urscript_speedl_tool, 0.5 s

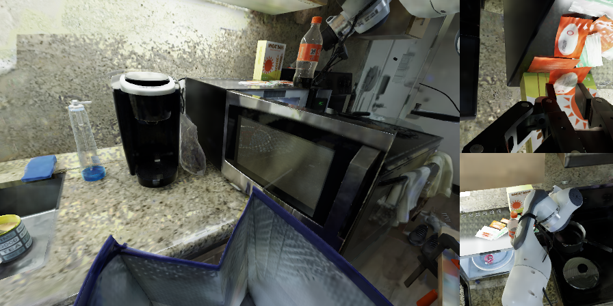R 293 1 935, -61 72 34, -59 -12 -80, 27. Camera 365, 3 43 90, 100 -7 0

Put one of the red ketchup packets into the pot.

speedl(in_tool([0.001, 0.000, 0.000, 0.00, 0.00, 0.00]), a=5)
rq_move(255)
